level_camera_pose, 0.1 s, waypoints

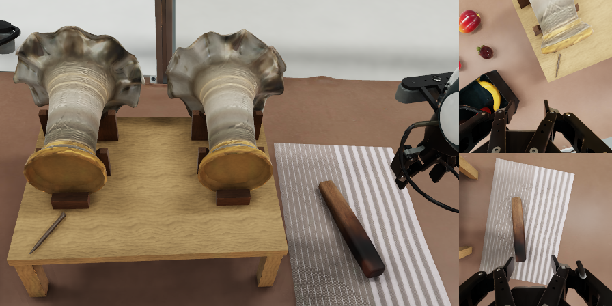R 388 601 513, 0 100 8, 97 -2 26, 67. L -325 481 401, -6 99 -11, 95 2 -32, 54. Camera 812, 7 74 67, 100 -9 0
R597650378500600508597498526067 L419620350494599489595502468054

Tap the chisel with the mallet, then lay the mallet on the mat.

R591661375497599511597500525067 L428629347495599488594501466053
